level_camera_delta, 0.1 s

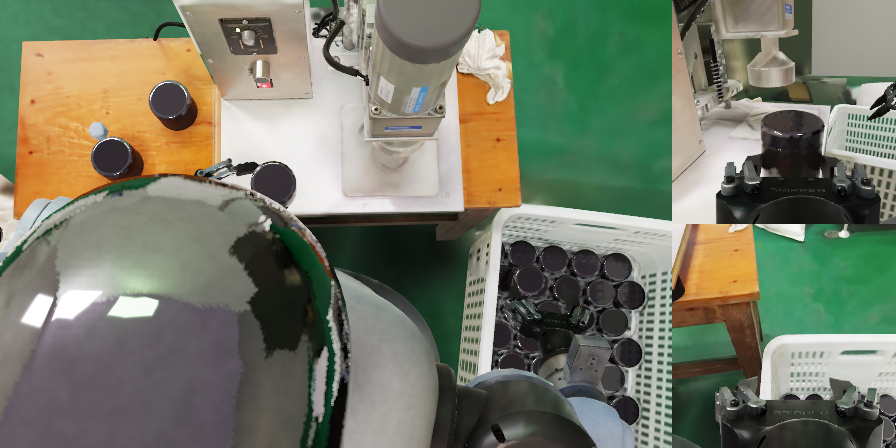R 321 1022 65, 7 74 67, 99 2 -13, 80. L -86 914 198, 91 31 27, 27 6 -96, 62. Camera 1461, 0 99 16, 100 0 0

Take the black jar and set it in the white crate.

R475483498504500501501 L534500487502510501484
